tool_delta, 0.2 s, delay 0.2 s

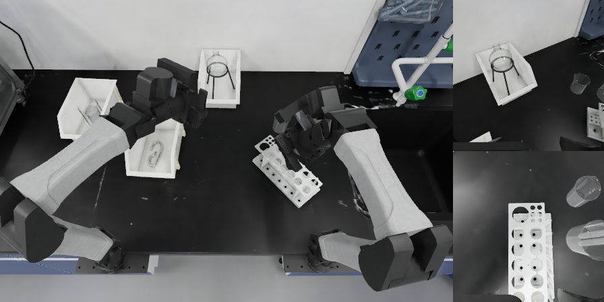R 202 665 371, -26 90 35, 79 -1 61, 74. L -94 601 498, 47 48 74, 85 0 -53, 74. Camera 827, 0 86 52, 100 0 0

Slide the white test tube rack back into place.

R500498501501500499499 L506500500500501501500
